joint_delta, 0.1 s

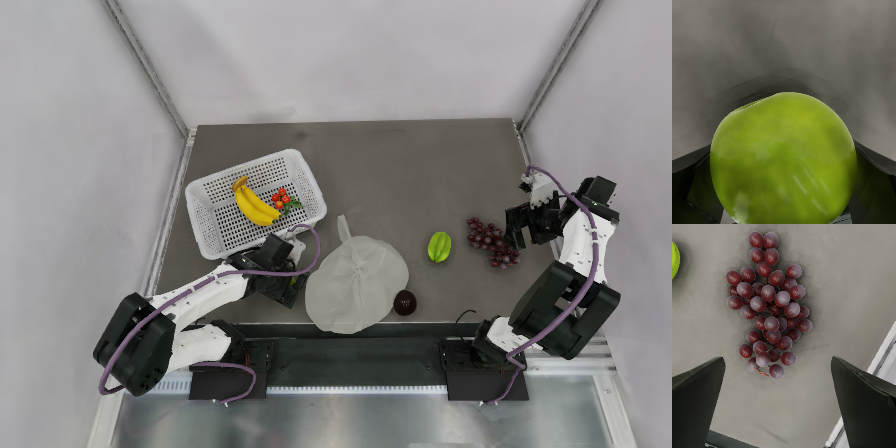R joints -35 79 60 -49 -32 -52, 274 -419 133, 56 25 -79, 39 -92 -1, 86. L joints -35 66 27 -30 -2 -4, 165 196 16, 31 -18 -93, -50 -87 0, 78. Camera -163 18 963, 49 3 -87, 0 -100 -3

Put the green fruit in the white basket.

R500500500500500500501 L501497504492499501459
